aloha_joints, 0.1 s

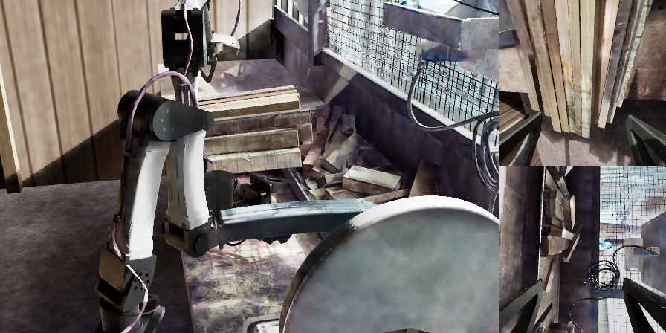R joints 56 106 17 87 6 -91, 236 88 146, 64 76 -5, 2 5 100, 82. L joints 97 92 108 -89 5 84, -25 549 312, 6 32 -95, 22 -93 -30, 89. Camera 337 -938 665, -15 91 -39, 99 16 0
[1.695, 1.600, 1.892, -1.549, 0.091, 1.468, 0.99, 0.981, 1.859, 0.290, 1.517, 0.109, -1.581, 0.91]

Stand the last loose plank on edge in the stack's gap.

done
